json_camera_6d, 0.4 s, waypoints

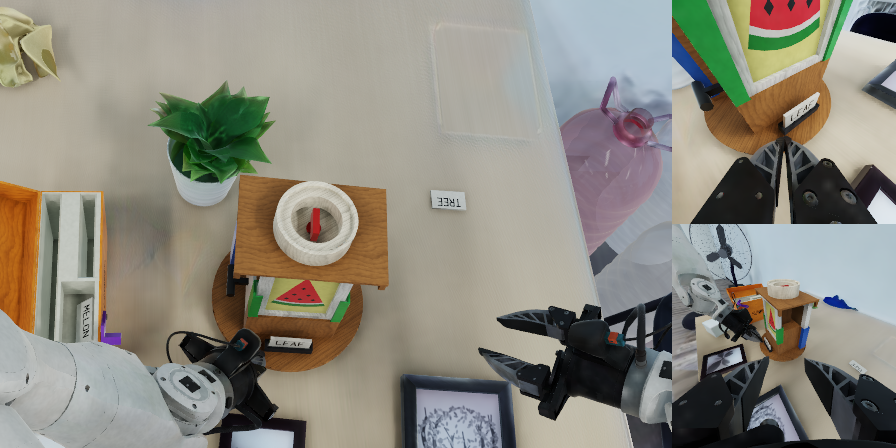R 195 139 1047, -83 -22 51, 49 -73 48, 45. L -109 181 1192, 32 -12 94, 76 63 -18, 0. Camera 1170, 19 -46 -87
{"right": {"position": [0.195, 0.139, 1.047], "rotation": [-0.266, -0.651, -0.711, 0.485, -0.728, 0.485], "gripper": 0.045}, "left": {"position": [-0.109, 0.181, 1.192], "rotation": [0.566, -0.769, -0.296, 0.758, 0.627, -0.180], "gripper": 0.000}}

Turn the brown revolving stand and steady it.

{"right": {"position": [0.196, 0.139, 1.047], "rotation": [-0.265, -0.656, -0.707, 0.487, -0.724, 0.488], "gripper": 0.046}, "left": {"position": [-0.103, 0.186, 1.194], "rotation": [0.560, -0.778, -0.286, 0.769, 0.616, -0.169], "gripper": 0.000}}
